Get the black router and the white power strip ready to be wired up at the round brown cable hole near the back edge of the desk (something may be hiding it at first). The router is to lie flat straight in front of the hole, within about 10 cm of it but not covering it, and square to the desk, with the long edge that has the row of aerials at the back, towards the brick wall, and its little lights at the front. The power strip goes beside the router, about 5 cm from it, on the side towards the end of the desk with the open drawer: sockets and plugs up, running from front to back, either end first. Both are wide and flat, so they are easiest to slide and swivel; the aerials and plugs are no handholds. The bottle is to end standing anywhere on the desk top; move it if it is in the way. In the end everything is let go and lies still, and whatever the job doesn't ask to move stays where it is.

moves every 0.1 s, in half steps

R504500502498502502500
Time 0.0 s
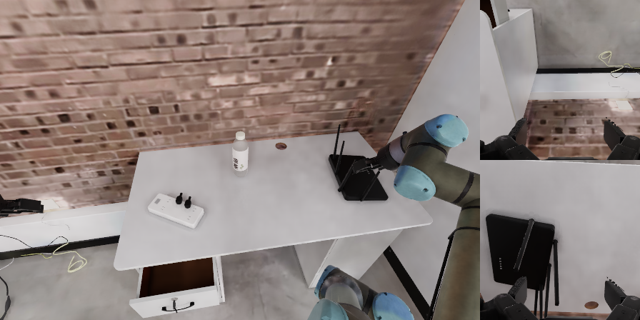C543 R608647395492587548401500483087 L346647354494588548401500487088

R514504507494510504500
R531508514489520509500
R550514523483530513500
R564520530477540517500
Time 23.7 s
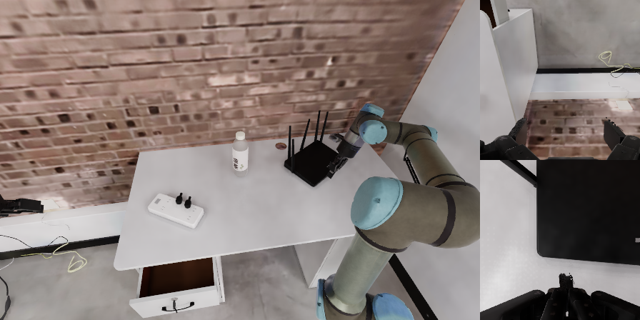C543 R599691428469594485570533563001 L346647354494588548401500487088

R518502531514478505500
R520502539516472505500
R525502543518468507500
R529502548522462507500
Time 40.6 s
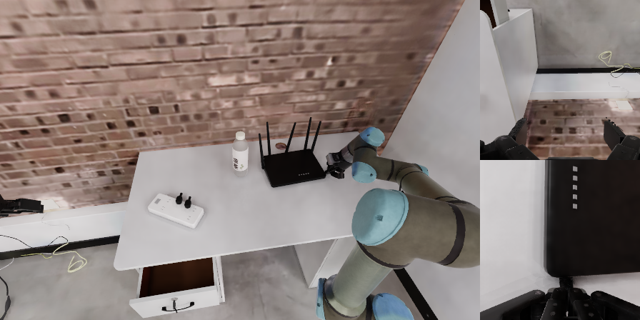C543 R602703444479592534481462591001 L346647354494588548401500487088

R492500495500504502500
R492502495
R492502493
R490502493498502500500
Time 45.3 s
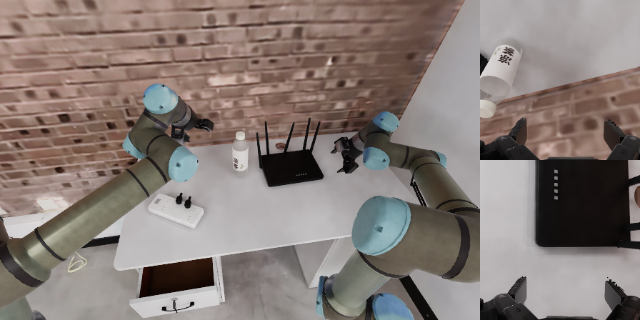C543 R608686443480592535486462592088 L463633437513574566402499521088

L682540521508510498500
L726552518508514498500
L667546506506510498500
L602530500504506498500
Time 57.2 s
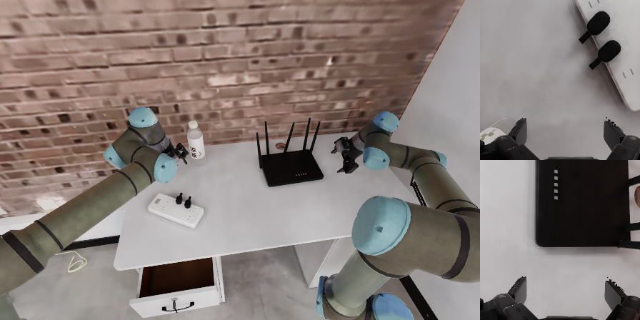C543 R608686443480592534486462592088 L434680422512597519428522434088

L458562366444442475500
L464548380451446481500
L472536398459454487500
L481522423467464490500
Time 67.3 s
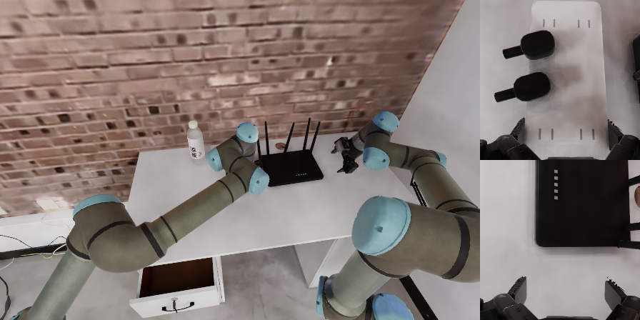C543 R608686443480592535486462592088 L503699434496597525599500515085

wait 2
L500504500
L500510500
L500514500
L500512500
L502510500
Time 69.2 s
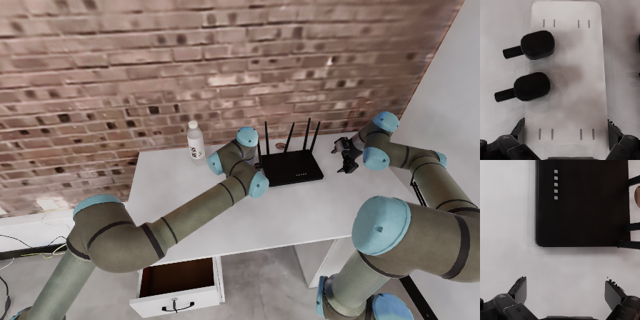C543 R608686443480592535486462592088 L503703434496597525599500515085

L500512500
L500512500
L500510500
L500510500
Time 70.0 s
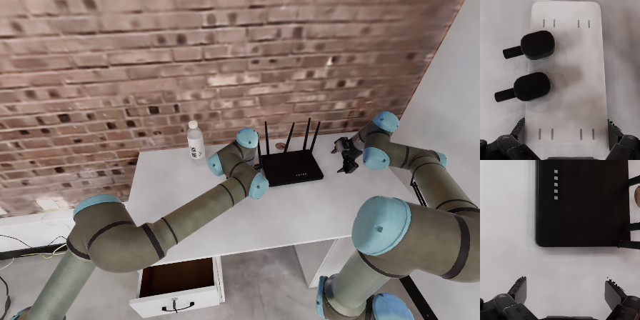C543 R608686443480592535486462592088 L503704434496597525599500515085

hold
hold
L500500500500500500514
hold
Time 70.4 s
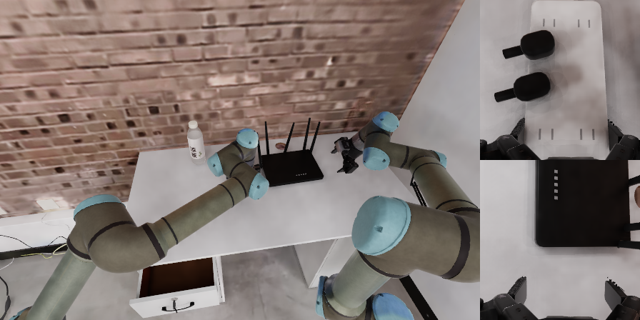C543 R608686443480592535486462592088 L503705434496597525599500515086

hold
hold
hold
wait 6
L500490500
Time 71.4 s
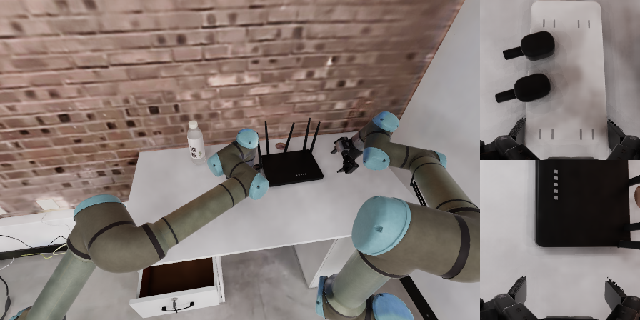C543 R608686443480592535486462592088 L503705434496597525599500515088

L500478500
L500470500
L500470500
L498470498
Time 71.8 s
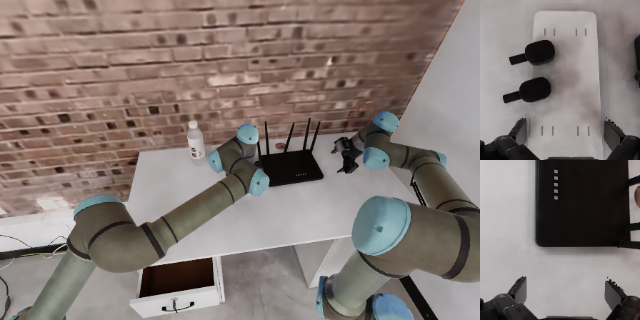C543 R608686443480592535486462592088 L503700434496597525599500515088

L498472498
L498470494
L500466494
L499468488
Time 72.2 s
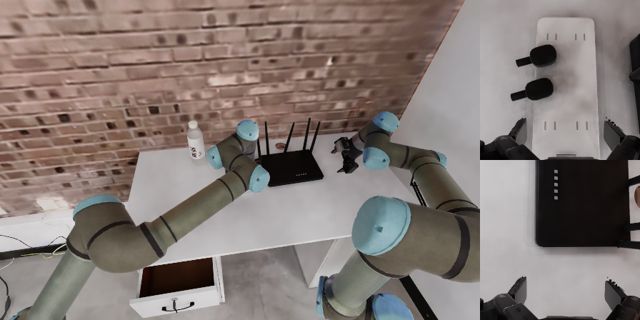C543 R608686443480592535486462592088 L503695433496597525599501515088

L499468486
L497468484
L497470484
L497472482
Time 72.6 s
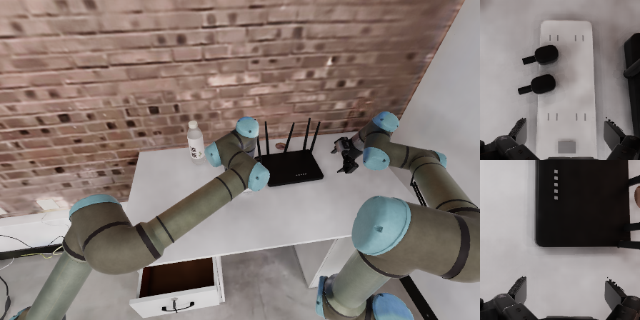C543 R608686443480592535486462592088 L503691430496597525599500515088

L497472482
L497480488
L498488496
L500494498
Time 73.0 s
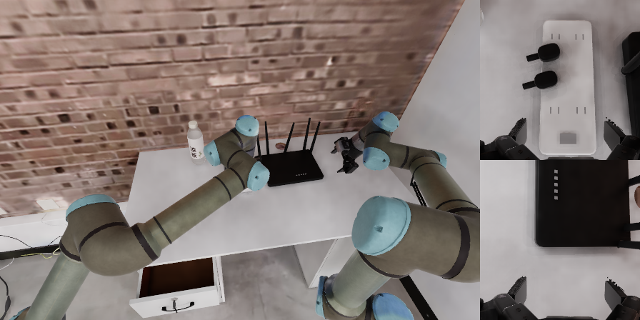C543 R608686443480592535486462592088 L503688429496597525599501515088

L500496500
L500496498
L498496500
L498496500
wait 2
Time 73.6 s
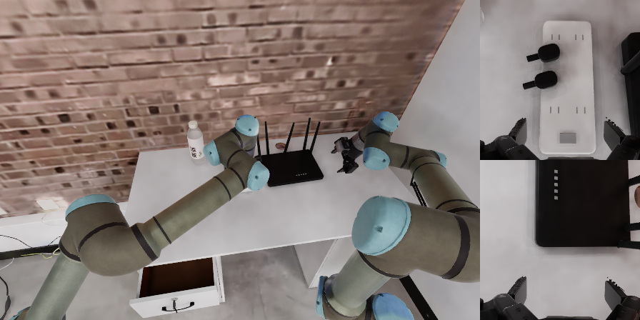C543 R608686443480592535486462592088 L503688429496597525599500515088

hold
hold
hold
hold
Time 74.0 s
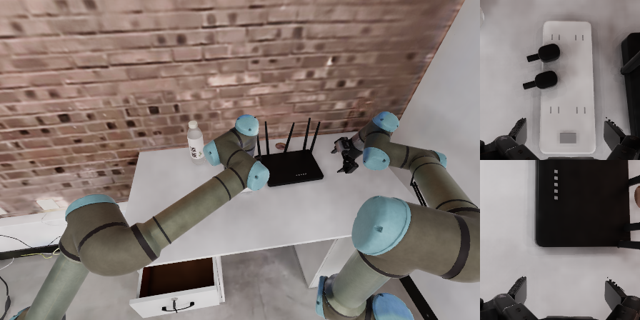C543 R608686443480592535486462592088 L503687429496597525599500515088

hold
hold
hold
hold
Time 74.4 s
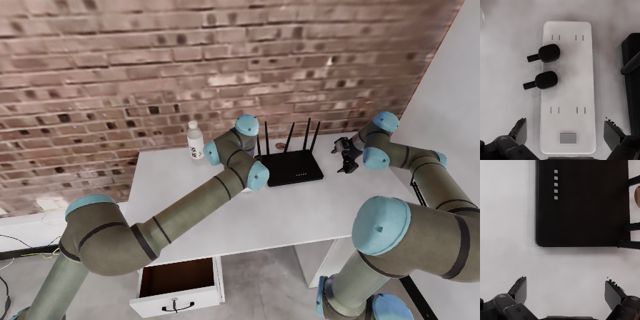C543 R608686443480592535486462592088 L503687429496597525599500515088

hold
hold
hold
hold
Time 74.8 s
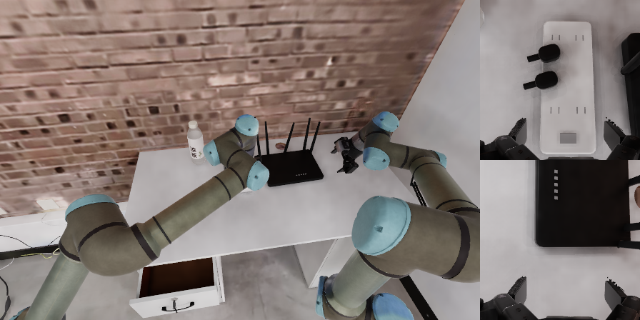C543 R608686443480592535486462592088 L503687429496597525599500515088

done
